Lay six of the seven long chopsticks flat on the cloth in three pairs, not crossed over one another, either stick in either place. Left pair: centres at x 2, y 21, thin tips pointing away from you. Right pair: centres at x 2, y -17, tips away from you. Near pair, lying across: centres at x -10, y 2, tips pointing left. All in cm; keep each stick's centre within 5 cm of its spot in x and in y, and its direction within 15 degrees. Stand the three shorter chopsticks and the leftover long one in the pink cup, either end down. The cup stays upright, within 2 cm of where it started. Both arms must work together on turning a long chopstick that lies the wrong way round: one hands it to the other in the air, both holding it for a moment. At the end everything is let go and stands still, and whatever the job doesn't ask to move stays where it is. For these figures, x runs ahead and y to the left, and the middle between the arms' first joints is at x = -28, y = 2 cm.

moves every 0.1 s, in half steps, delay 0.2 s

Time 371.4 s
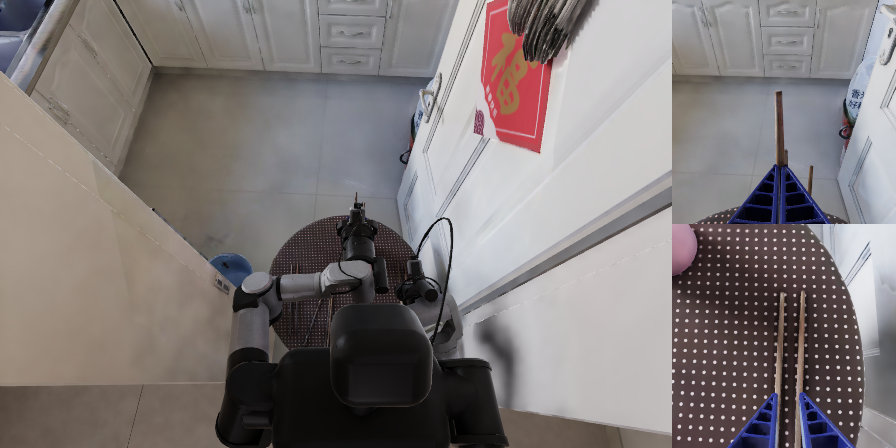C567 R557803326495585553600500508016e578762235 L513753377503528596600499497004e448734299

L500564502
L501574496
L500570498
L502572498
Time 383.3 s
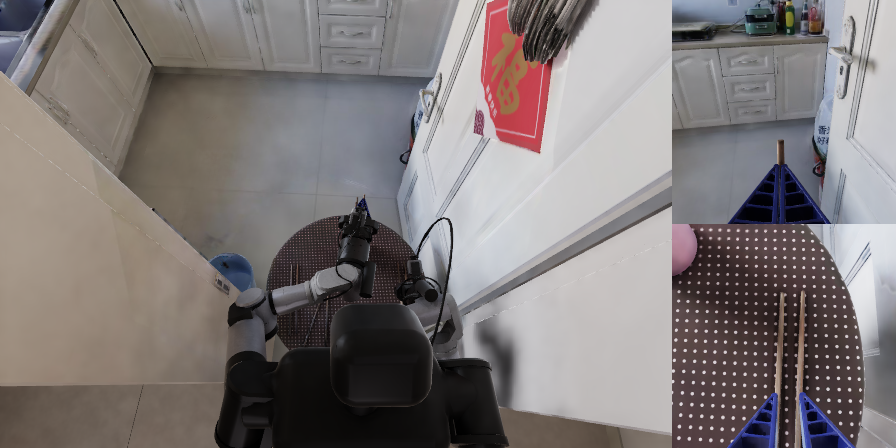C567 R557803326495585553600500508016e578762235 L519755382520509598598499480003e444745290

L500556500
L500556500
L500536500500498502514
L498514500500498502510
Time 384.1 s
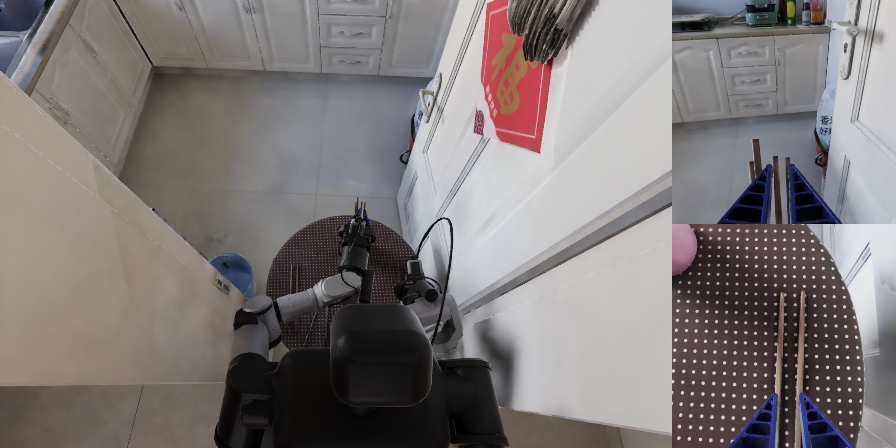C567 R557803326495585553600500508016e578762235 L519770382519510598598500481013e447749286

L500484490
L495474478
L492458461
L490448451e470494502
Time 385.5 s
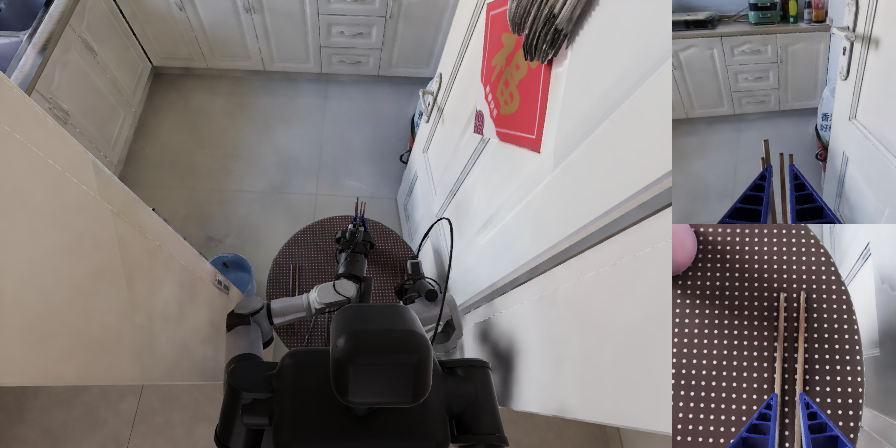C567 R557803326495585553600500508016e578762235 L515763373517514597598500482013e441749284

L436564460465490499500e488538433
L428564452463490498500e488538423
L419566446462490496500e490536414
L413564439463490498500e490532406
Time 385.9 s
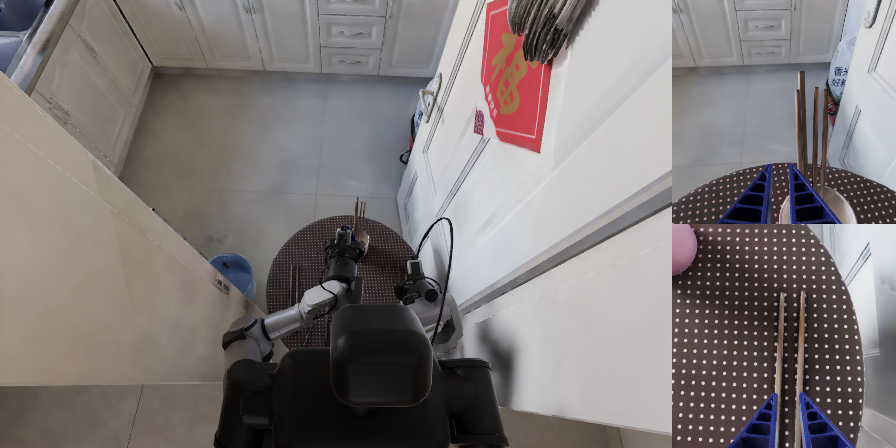C567 R557803326495585553600500508016e578762235 L504775366512536593599498488013e438756272

L403560431465492499500e491526402
L403552427469494498500e490520396
L398546424471496500500e494512395
L401538421476498501500e497504398
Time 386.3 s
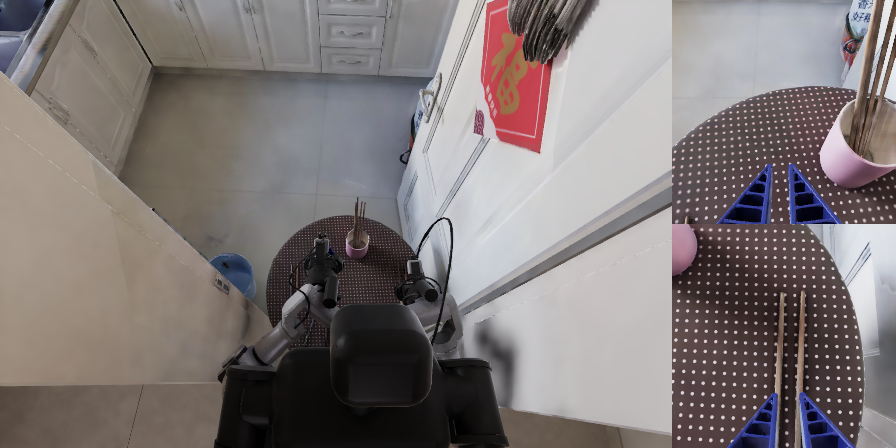C567 R557803326495585553600500508016e578762235 L484790350508561579600496494013e436762251

L402528423480496502500e498498404
L412522425484498503500e500492414
L424514432487500505500e500488424
L437510442489500506500e504488440
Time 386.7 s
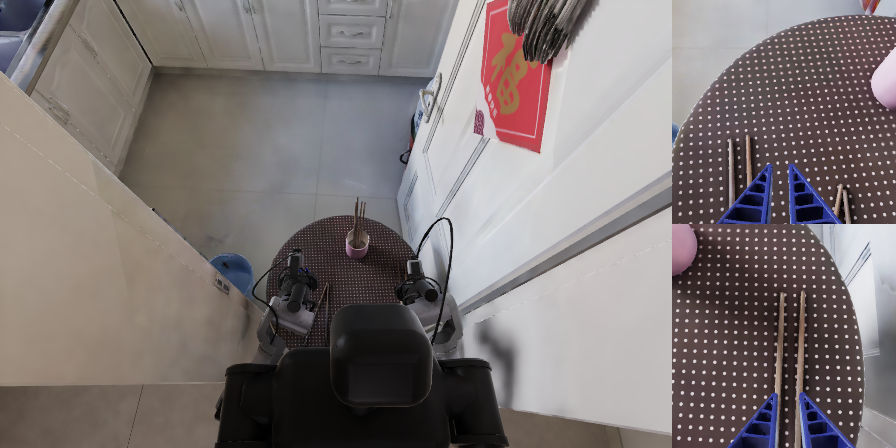C567 R557803326495585553600500508016e578762235 L465796334507573568600497494013e436763233

L452502459495500505500e505490454
L472502473e502492471
L487500488e501496487
L495500497
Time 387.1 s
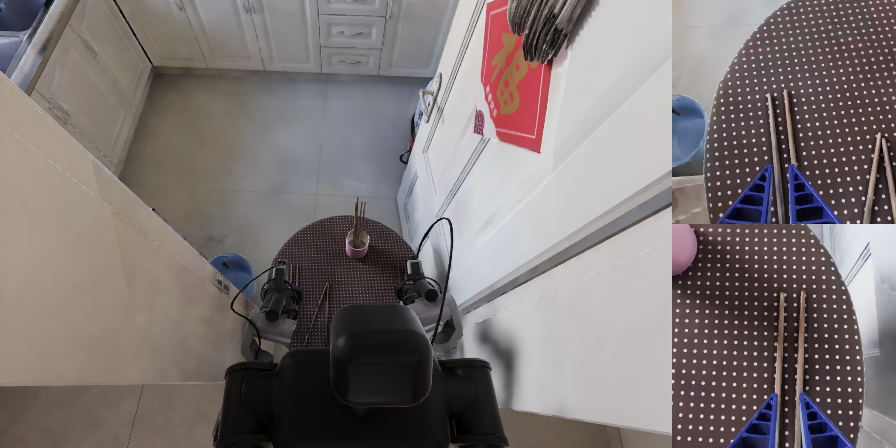C567 R557803326495585553600500508016e578762235 L455798325505576565600500493013e436761223

hold
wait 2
L492500481506498501500
L486500462512496499500
L484504442514494499500e482446397
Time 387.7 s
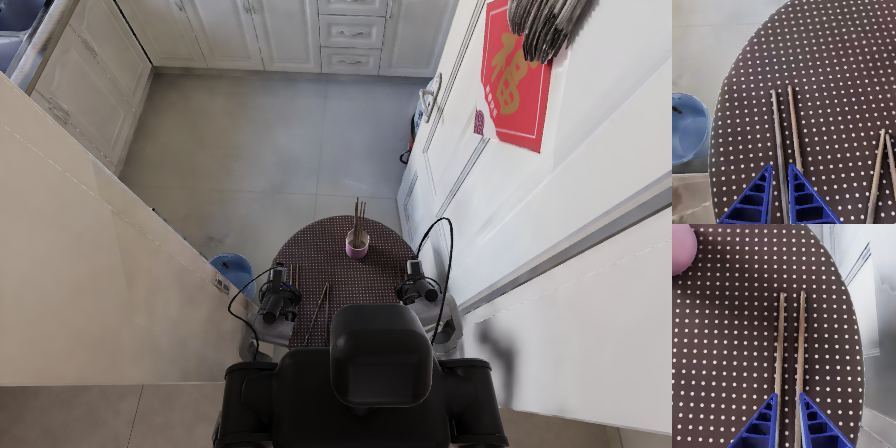C567 R557803326495585553600500508016e578762235 L455797325504575566600500493013e435759219

L482504443516492501500e483436399
L487506448514496499500
L495504468506498499500
L493504475504498501500
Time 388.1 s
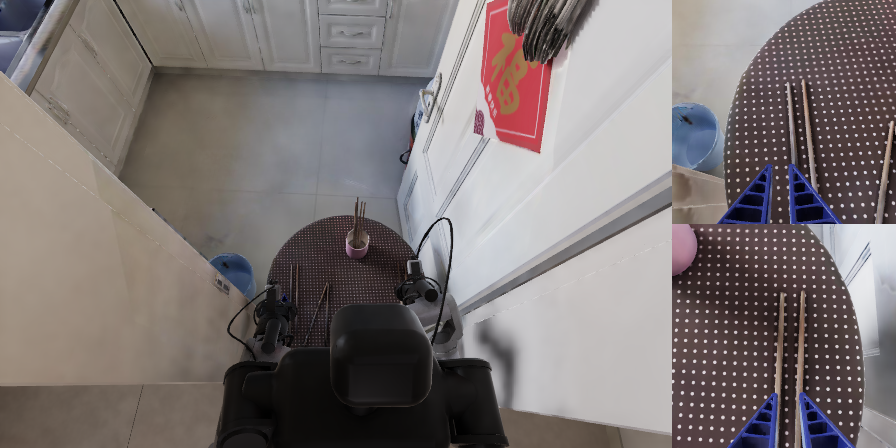C567 R557803326495585553600500508016e578762235 L451797314502565576600500498013e434749201

L493498477508496500500
L492504473506496499500
L495506478505498497500e498472474
L496506480504498499500e496476480
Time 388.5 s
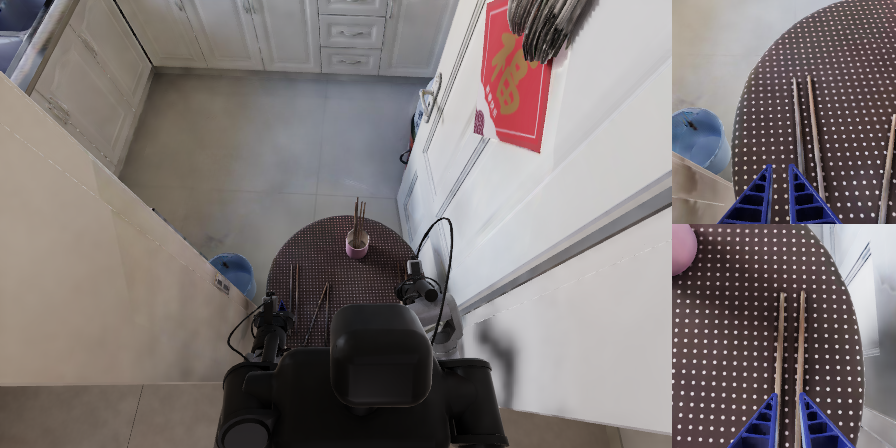C567 R557803326495585553600500508016e578762235 L449797310500561579600501500013e436742192

L496506482
L499504486502498500500
L497502488
L497504486504498499500
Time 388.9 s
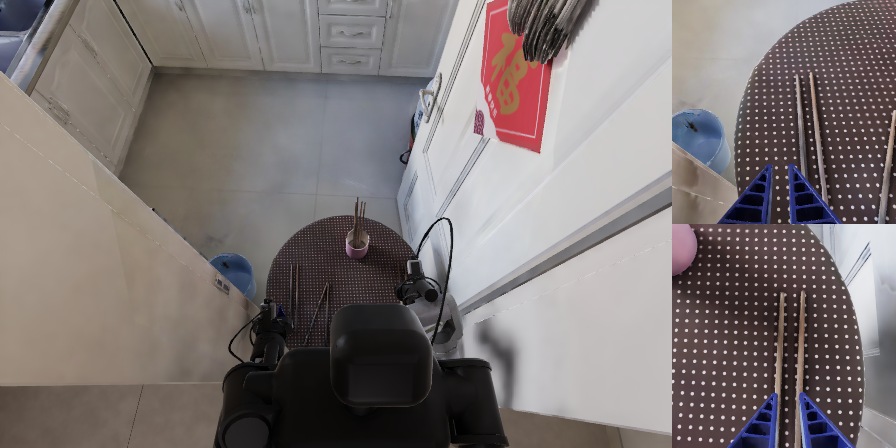C567 R557803326495585553600500508016e578762235 L448797307499559581600501501013e436738188

L497502488
L498506490e497492495
hold
hold
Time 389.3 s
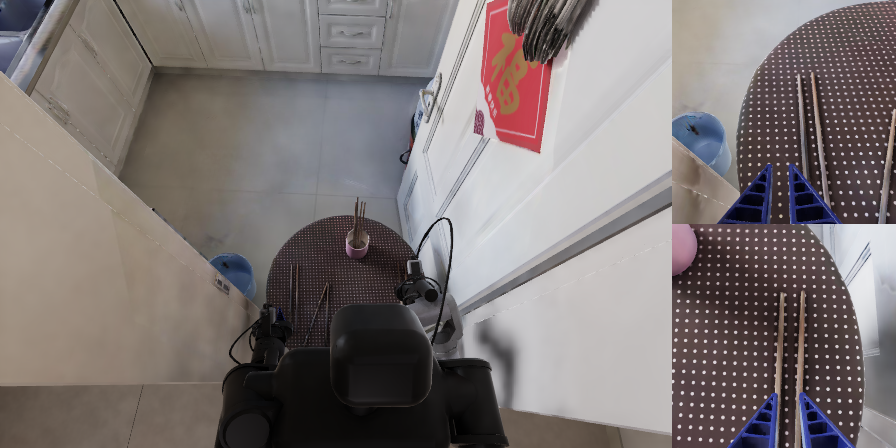C567 R557803326495585553600500508016e578762235 L447797305498557582600500502013e438736186

hold
R488500503500498502500e501500504
R457504507498496509500e497502515
R414510510494496520500e493504532
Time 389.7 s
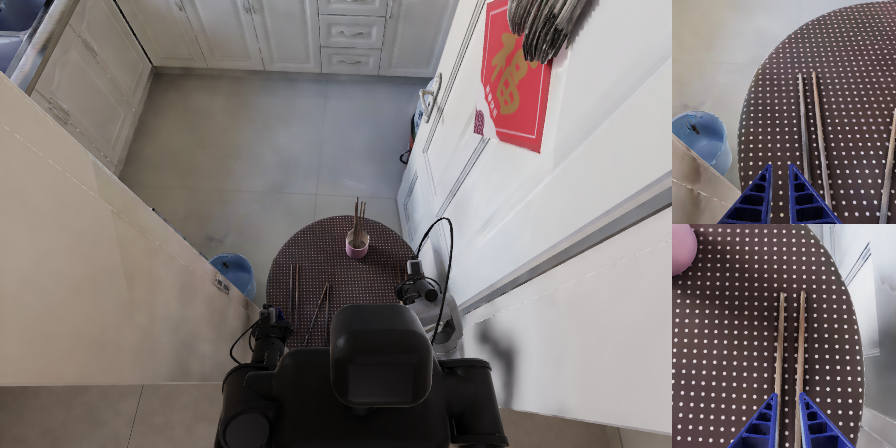C567 R557803326495585553600500508016e578762235 L448797305498557582600500502013e437736186

R377512508491494526500e490506547
R349512501488490529500e486504560
R332510489482488528500e481502574
R329510473477488525500e477496583
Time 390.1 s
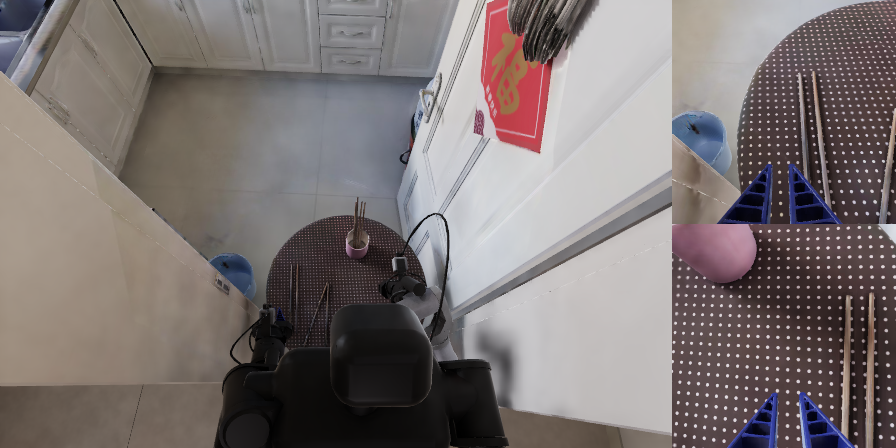C567 R538805328481585548598516511016e576763243 L448797305498557582600500502013e437736186

R335512453472486520500e475490585
R352516439468488513500e472484588
R379522432468492503500e469478586
R409528429470494494500e470474582
